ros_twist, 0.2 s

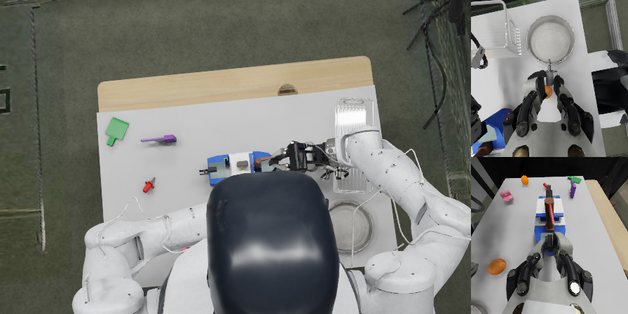R 322 -94 98, -1 94 -35, 100 1 0, 11. L 160 -166 91, -11 -66 -74, -99 17 0, 13. Camera 93 29 1625, 16 -1 -99, -9 -100 0

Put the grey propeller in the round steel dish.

right_twist: {linear: {x: 0.000, y: 0.000, z: 0.000}, angular: {x: 0.00, y: 0.00, z: 0.00}}
right_gripper: {position: 0.000}
left_twist: {linear: {x: -0.043, y: -0.084, z: -0.028}, angular: {x: 0.00, y: 0.00, z: 0.00}}
left_gripper: {position: 0.000}
